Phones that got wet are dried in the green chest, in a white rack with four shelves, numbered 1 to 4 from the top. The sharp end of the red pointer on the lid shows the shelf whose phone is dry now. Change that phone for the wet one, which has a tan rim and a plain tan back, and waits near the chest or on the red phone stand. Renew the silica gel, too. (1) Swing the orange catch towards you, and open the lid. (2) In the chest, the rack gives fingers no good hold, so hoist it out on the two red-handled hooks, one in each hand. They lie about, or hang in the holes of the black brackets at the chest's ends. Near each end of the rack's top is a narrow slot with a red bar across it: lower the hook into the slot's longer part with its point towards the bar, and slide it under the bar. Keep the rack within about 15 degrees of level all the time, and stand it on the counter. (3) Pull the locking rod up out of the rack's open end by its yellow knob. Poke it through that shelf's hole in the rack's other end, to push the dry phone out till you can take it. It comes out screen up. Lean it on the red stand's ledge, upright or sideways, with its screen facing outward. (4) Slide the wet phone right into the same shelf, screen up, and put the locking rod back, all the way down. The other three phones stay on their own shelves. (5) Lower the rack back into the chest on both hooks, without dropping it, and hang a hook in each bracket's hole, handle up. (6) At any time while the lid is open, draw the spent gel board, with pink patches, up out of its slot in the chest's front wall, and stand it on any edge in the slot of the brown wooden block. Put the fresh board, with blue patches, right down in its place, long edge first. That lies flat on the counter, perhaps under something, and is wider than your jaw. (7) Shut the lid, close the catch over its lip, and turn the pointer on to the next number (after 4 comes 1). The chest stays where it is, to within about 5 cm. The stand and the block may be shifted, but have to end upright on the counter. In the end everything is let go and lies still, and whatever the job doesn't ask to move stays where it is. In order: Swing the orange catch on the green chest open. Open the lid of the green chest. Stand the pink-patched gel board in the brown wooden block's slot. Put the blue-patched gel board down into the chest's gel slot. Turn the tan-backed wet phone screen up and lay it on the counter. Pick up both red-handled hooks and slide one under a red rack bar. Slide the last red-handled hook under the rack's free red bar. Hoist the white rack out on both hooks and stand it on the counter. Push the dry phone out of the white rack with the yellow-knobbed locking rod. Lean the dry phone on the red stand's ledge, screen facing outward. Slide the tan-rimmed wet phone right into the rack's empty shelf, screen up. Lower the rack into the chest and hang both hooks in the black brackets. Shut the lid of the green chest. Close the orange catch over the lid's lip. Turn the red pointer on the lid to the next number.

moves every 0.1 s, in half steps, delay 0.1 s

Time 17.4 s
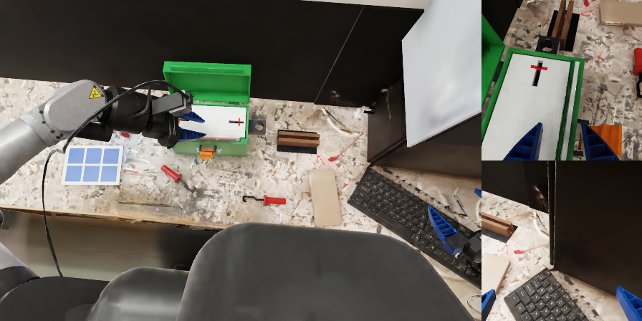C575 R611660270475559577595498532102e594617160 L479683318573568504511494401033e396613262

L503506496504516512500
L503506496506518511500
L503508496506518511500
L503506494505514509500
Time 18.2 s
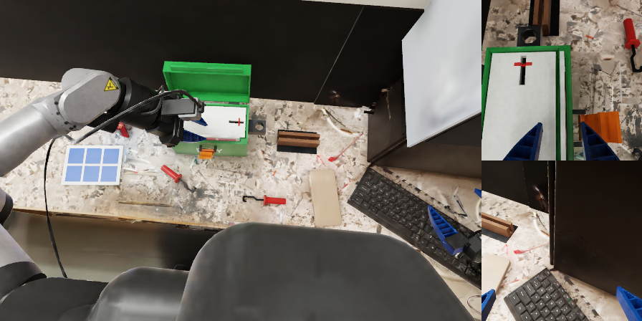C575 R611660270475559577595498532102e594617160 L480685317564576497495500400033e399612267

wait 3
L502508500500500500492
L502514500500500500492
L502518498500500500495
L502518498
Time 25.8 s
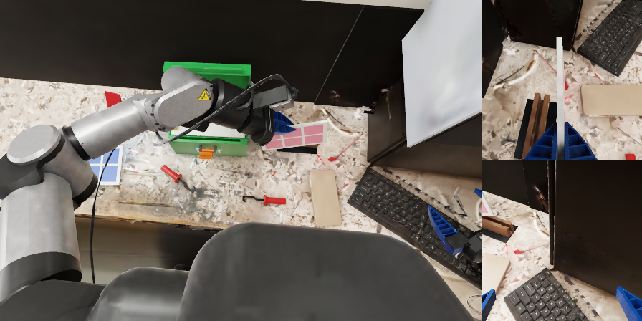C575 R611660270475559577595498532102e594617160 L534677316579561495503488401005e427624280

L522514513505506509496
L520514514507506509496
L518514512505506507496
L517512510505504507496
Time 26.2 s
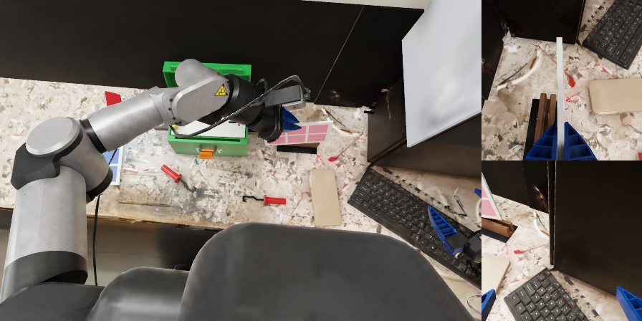C575 R611660270475559577595498532102e594617160 L538680319575566494500492400005e434622283

L515510508503502508496
L515508506503504506496
L513508508503504506496
L511508507503504506496
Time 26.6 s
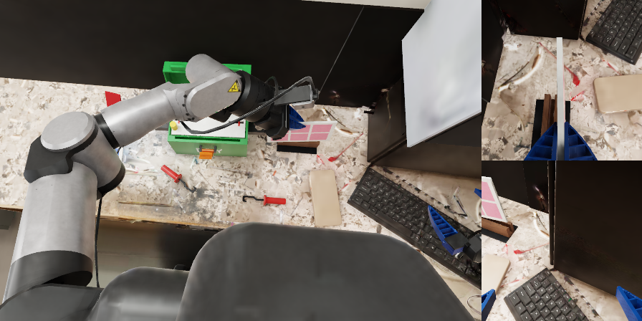C575 R611660270475559577595498532102e594617160 L541682320571570494497494400005e440621285

L509506507505504505496
L509506507
L509506505503502504496
L506506503
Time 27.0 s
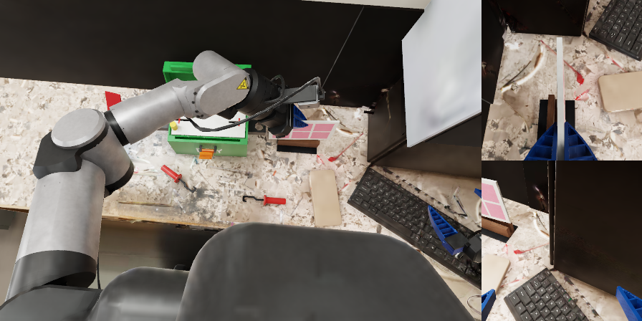C575 R611660270475559577595498532102e594617160 L543684322569572494495497400005e444620286

L507504505503502504496
L507506505
L508504503503502504496
L506506503
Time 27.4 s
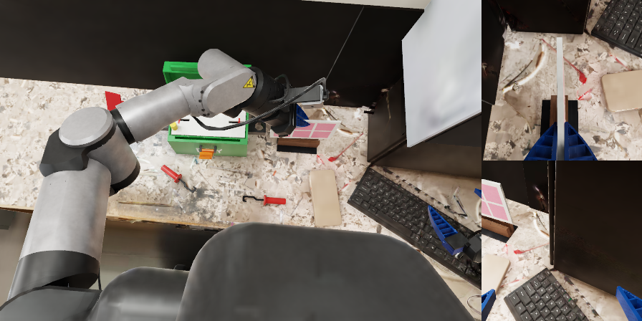C575 R611660270475559577595498532102e594617160 L544685322567574495494498400005e447620286

L507504505503502504496
L507506505
L508504503503504504496
L506506503
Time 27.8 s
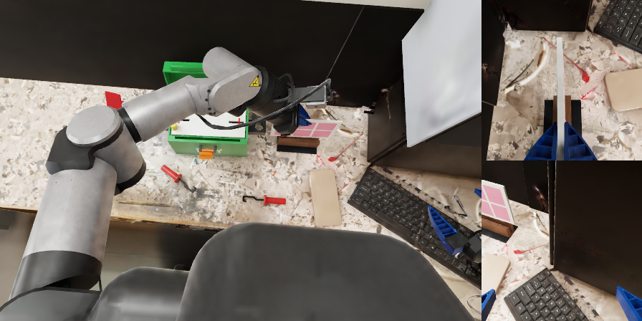C575 R611660270475559577595498532102e594617160 L545686323565575495493499400005e450619286

L506504503503502504496
L504502501
hold
hold
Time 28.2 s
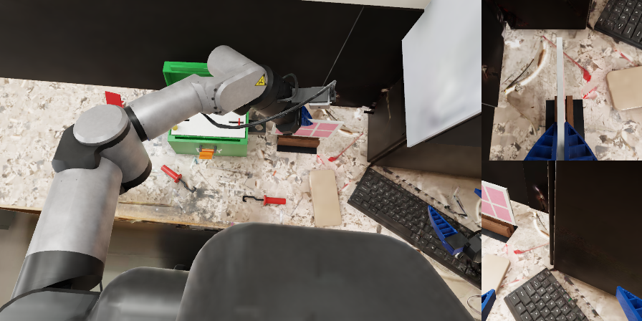C575 R611660270475559577595498532102e594617160 L546686324564577495492500400005e452619286

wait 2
L498504500
L498508500
L498510500498500498496
L498512498
L498510498
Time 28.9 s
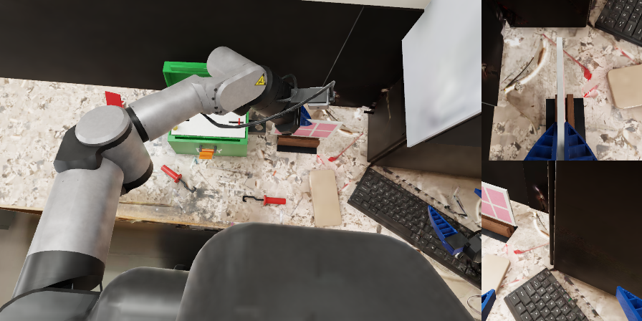C575 R611660270475559577595498532102e594617160 L546688324564577495491500400005e453619286

L500508498
L502508500
L502508500
L502508500
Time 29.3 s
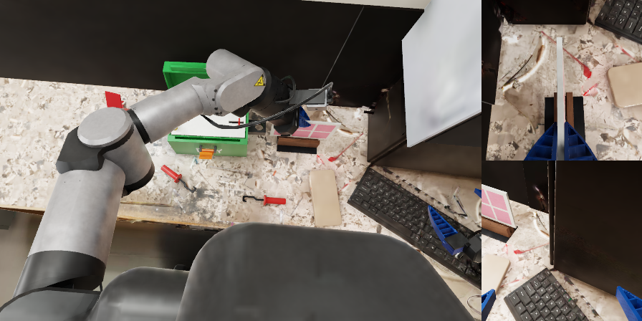C575 R611660270475559577595498532102e594617160 L546689324564577494491500400005e453620286

L502510500
L502510500
L500508498
L500508500
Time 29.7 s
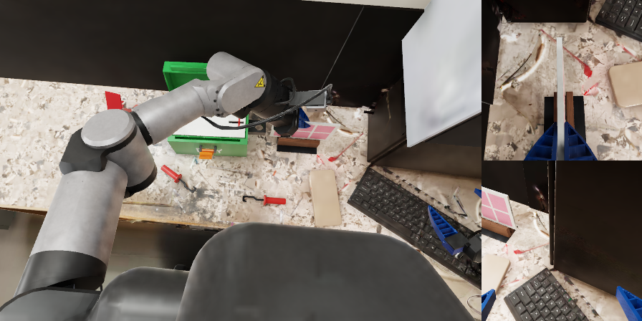C575 R611660270475559577595498532102e594617160 L546691324564577494491500400005e454621285

L500510500
L502510500
L502508498
L502508498
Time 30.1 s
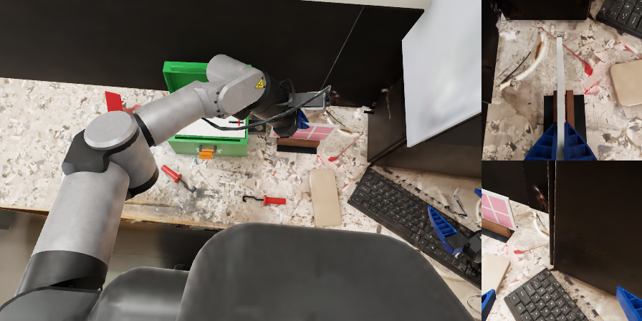C575 R611660270475559577595498532102e594617160 L546693324564577494491500400005e455622285

L500510500
L500510500
L502508500
L502508498
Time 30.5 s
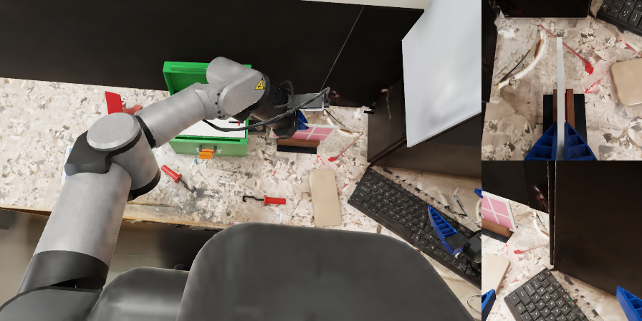C575 R611660270475559577595498532102e594617160 L546695324564577494491500400005e455623284

L502510498
L500510500
L502510500
L502508500
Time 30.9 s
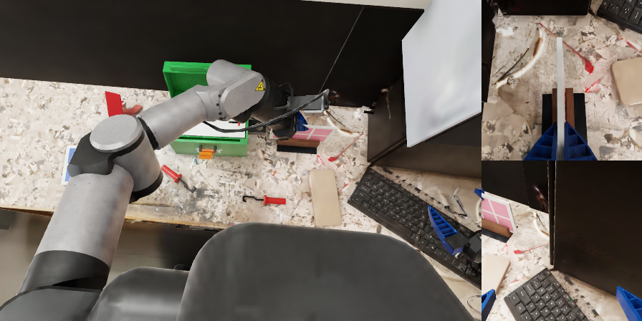C575 R611660270475559577595498532102e594617160 L546697324564577494491500400005e456623284

L502508498
L500506500
L500506500
L502506500
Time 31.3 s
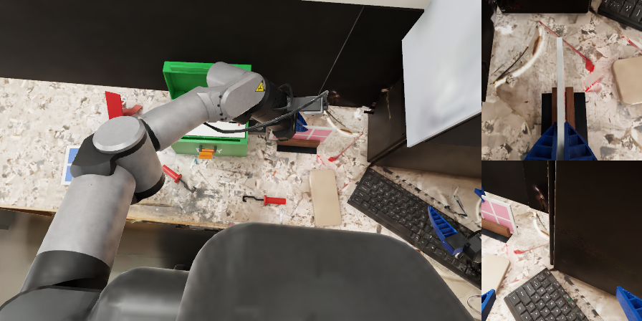C575 R611660270475559577595498532102e594617160 L546698324564577494491500400005e457624283

L502508498
L500500500
L500500500
hold
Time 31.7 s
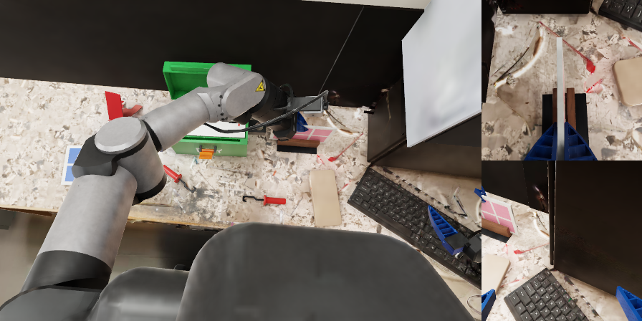C575 R611660270475559577595498532102e594617160 L546698324564576494492500400005e457624283

hold
L500502500500500500520
L500502500500500500520
L500500498500500500516
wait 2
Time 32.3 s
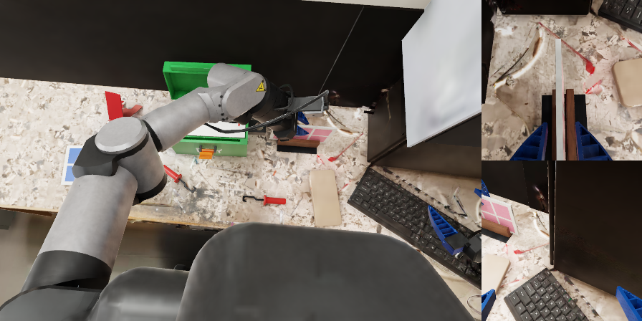C575 R611660270475559577595498532102e594617160 L546698324564576494491500400024e458624283

L497502504
L496502503
L490472501500498500500
L482440500500496500500
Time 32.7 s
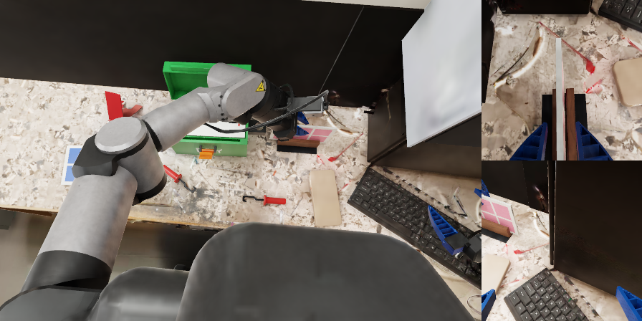C575 R611660270475559577595498532102e594617160 L546697324564576494492499400024e456624283

L472452504500494502506
L472480502500494502506
L480496499
L478498499500494502513
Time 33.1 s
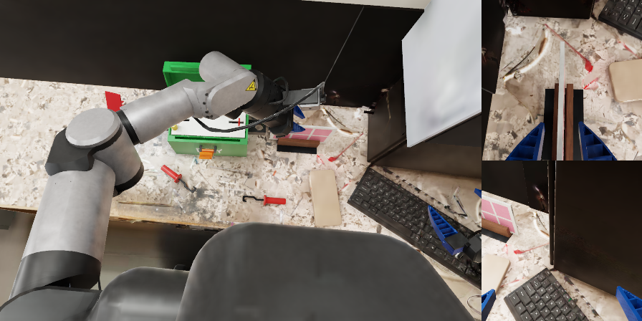C575 R611660270475559577595498532102e594617160 L542690324564577497496499400030e447620286

L474496499498492502513
L468494500498492502508
L468494500498492502500
L470494500500492502500
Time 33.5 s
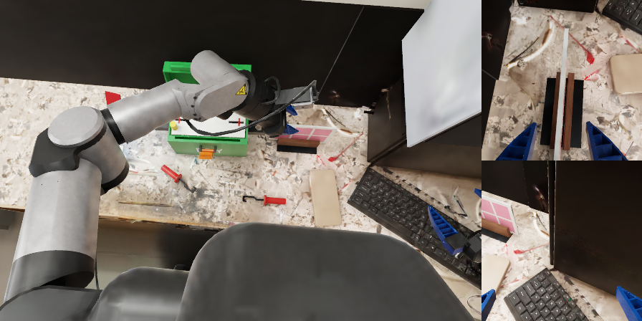C575 R611660270475559577595498532102e594617160 L537688324563578499502498400042e441619286

L470496500500492502500
L469496498498492502500
L480498499
L480496501500496500513
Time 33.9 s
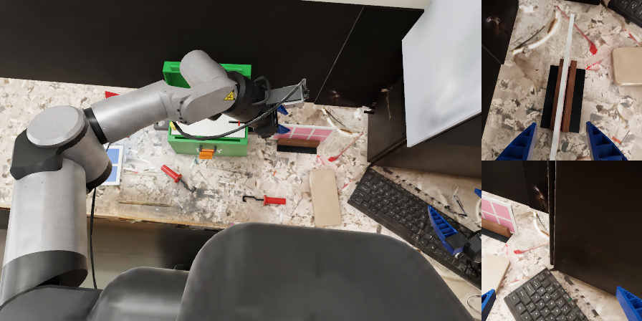C575 R611660270475559577595498532102e594617160 L531687324562578502508497400042e435617286

L476496499500492500513
L468496500498490502508
L469494498498492502500
L470494500498492502500
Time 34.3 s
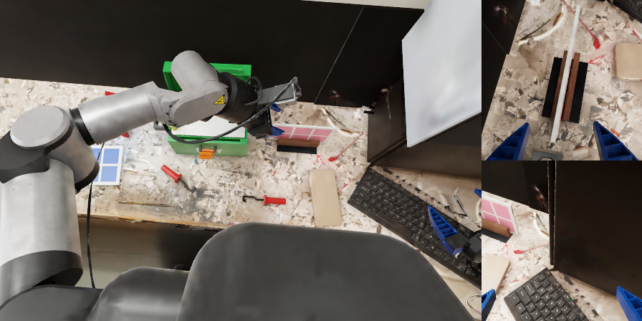C575 R611660270475559577595498532102e594617160 L526686324561579505513496401055e430616285

L470496500498492502500
L470494500500492502500
L474496499500494500500
L473496497498494500513
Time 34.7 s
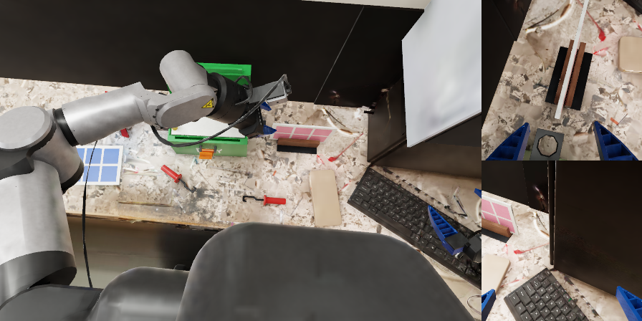C575 R611660270475559577595498532102e594617160 L521684324560580508519496402055e425614284

L471494498498492502513
L470492500498492502508
L470494500498492502500
L470494500498490502500
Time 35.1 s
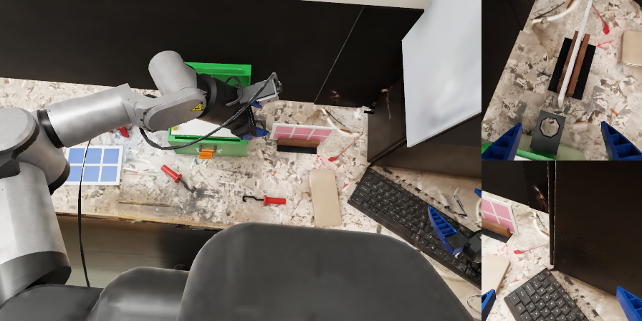C575 R611660270475559577595498532102e594617160 L515683324559580510524495403068e420612282

L470494500500492502500
L470494500500492500500e474500487
L474494499498494500500
L474496499498494502510
